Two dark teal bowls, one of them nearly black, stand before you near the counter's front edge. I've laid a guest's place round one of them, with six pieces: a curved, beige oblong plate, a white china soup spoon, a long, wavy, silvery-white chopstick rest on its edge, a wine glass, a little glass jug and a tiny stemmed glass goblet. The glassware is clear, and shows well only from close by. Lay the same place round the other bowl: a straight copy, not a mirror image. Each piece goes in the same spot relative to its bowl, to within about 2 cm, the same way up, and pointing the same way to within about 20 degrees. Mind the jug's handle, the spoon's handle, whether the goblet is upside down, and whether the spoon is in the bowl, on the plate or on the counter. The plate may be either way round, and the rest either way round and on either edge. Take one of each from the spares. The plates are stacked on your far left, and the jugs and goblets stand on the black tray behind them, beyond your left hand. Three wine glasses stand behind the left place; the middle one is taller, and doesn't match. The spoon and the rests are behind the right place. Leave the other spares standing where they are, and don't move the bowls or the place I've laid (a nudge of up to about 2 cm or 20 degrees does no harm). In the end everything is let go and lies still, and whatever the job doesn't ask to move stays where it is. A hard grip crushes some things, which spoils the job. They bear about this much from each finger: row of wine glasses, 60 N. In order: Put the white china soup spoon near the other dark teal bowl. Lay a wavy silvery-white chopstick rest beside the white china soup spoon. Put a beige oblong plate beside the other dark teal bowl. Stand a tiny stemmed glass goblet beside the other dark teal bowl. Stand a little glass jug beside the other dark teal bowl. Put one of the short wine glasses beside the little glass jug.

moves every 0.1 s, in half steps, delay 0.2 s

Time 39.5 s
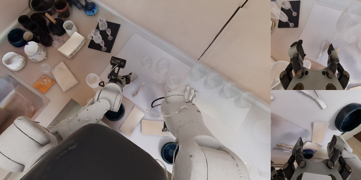C575 R541720267506599489502488401094e540590231 L485713337513565575597506478074e417697244

R460510475512512506500 L463494561500462497485
R488502484e541510488 L462494560500462497489e584494501
Re552516487 L463496559500464497487e588492498
R493500500 L464500553498466494492
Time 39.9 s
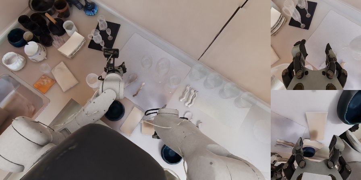C575 R533722262502600498492498400094e546589228 L476712349493564576600506505057e428697247

R496500501 L462496557500470497495
Re531514492 L462494560500474497500e547486535
Re542518487 L465496557500476497500e551484532
R496500501 L470496547500478497500
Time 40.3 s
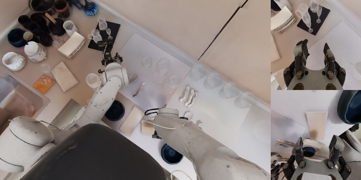C575 R533722262501600498492498400094e552591227 L468712362477565573596503528049e441695251

L475496538500480500500
L486496522500488500500
Re542522487 L490498520500492497500e524490510
Re547526486 L485500521500490497500e526488508
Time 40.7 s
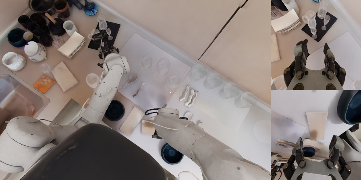C575 R532722262500600498492498400094e556593225 L464711367469565570592503538049e447693256

R496500501 L486500518499488498500
L489498515500490500500
L492498513500492500500
Re533522488 L491498514500494500500
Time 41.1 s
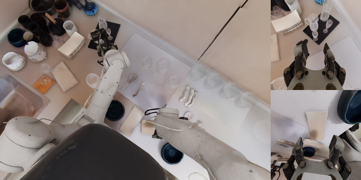C575 R532722262500600498492498400094e560596224 L461712371465565567590502544049e450691258

Re539526486 L491498514502494499500
L491498514502492499500e519490509
L494498509e518490504
hold
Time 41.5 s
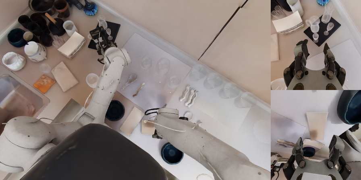C575 R532722262500600498492498400094e563598223 L459711373462564566588502548049e452690260

hold
hold
hold
hold
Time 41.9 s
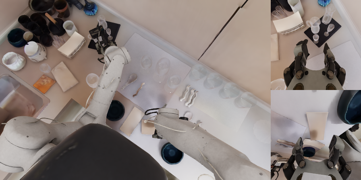C575 R532722262501600498492498400094e564598223 L459711373462565566587502549049e453689260

hold
hold
R499516498502500499500
R499532498
R496550495503500500500e520550510
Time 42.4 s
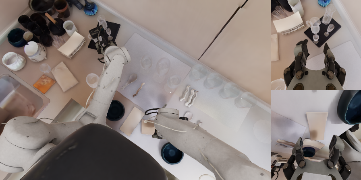C575 R533723262501600499492499400094e565601223 L459711374462565566587502549049e454689261

R496562498506500501500e525562511
R493560493
R495554494503500500500
R498540497
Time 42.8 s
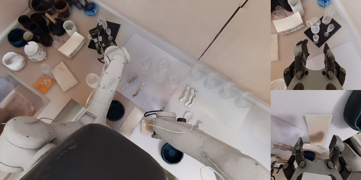C575 R532734262501600502492502400094e567608225 L459711374462565566587502549049e454689261

R496528495e511536502
R497514500500500500465e512524496
R497506500498502501465
R500500500500502500477
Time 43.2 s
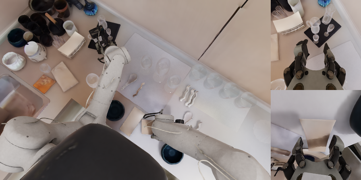C575 R532740262501600503492503400083e568614226 L459711374462565566587502549049e454689261

R500500500500500500486
R499500498500500500486
R499500498500500500486
R502490499
R503480498
R508466497
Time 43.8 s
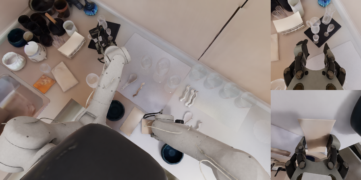C575 R532739262501600503492503400075e569614226 L459711374462565566587502549049e454689261

R509458499
R510454500e524480468
R510452500e526484464
R504472499
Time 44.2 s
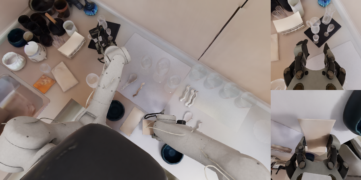C575 R534732261502600502492502400075e571610223 L459711374462565566587502549049e454689261

R501488502
hold
hold
hold
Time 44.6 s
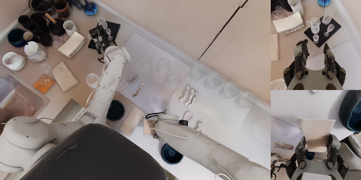C575 R534728261501600503492503400075e574608218 L459711374462565566587502549049e454689261

hold
R509484491500492500490
R517470483500484500490
R531458475500478500490
R537450469500474500490
R545458463502472499490
R547470459503472500490
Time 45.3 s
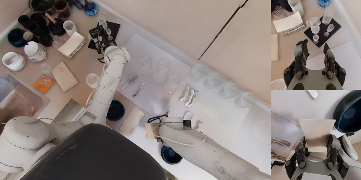C575 R539721255501600502508502400075e577603211 L459711374462565566587502549049e454689261

R548484453500474500490e535496425
R548492450500474500490
R547498449500474503490
R547500449500476503490
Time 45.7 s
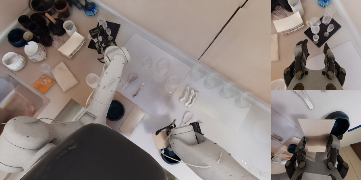C575 R548717247501600503530503405075e582600197 L459711374462565566587502549049e454689261

R549500452500478500490e503480443
R548498450500476500490e493470453
R551496451499474498490
R548498450500476500490
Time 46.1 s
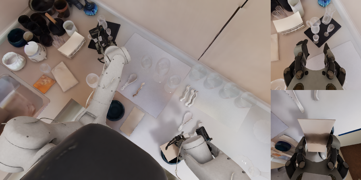C575 R559717236500600503551503414075e585598183 L459711374462565566587502549049e454689261

R548502450500474500490
R548504450500474500490e487476465
R549514452500474500490e488480477
R549520452499474498490
